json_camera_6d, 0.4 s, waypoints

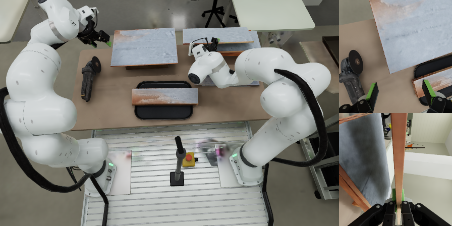R 273 -410 1133, 45 -72 53, -2 -60 -80, 9. L -351 -358 1049, 32 21 92, 94 2 -33, 87. Camera 1069, -2 -42 -91
{"right": {"position": [0.273, -0.410, 1.133], "rotation": [-0.893, -0.350, 0.281, -0.017, -0.599, -0.800], "gripper": 0.009}, "left": {"position": [-0.351, -0.358, 1.049], "rotation": [0.084, -0.978, 0.192, 0.943, 0.016, -0.332], "gripper": 0.087}}

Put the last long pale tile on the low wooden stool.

{"right": {"position": [0.323, -0.425, 1.134], "rotation": [-0.890, -0.338, 0.307, -0.020, -0.642, -0.766], "gripper": 0.000}, "left": {"position": [-0.351, -0.358, 1.049], "rotation": [0.085, -0.978, 0.192, 0.944, 0.017, -0.331], "gripper": 0.086}}
